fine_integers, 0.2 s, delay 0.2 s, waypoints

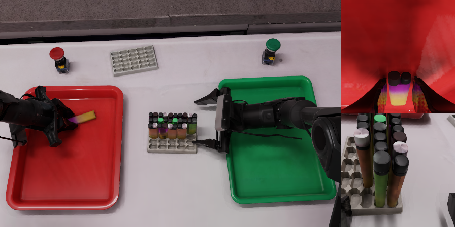R 373 -90 27, 19 83 -52, 98 -14 12, 100. L 400 231 19, 17 -51 -84, 95 30 1, 28. Camera -2 0 871, 43 -2 -90, -6 -100 0
37314,-9002,2709,-17164,-15901,-10823,9960,40000,23092,1892,15666,21330,-4460,2772

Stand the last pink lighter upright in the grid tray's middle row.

37272,-9362,2207,-17396,-15931,-10565,9980,39978,23065,1890,15641,21368,-4440,710
